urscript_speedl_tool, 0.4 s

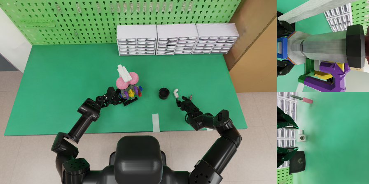R 317 1199 541, -27 57 78, -94 0 -33, 45. L -96 1120 534, 79 41 45, 49 0 -87, 56. Camera 1248, 0 89 45, 100 0 0

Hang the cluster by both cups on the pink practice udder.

speedl(in_tool([0.000, 0.000, 0.000, 0.00, 0.00, 0.00]), a=5) # right
rq_move(145) # right
speedl(in_tool([0.009, 0.000, -0.004, 0.00, 0.00, 0.00]), a=5) # left
rq_move(154) # left
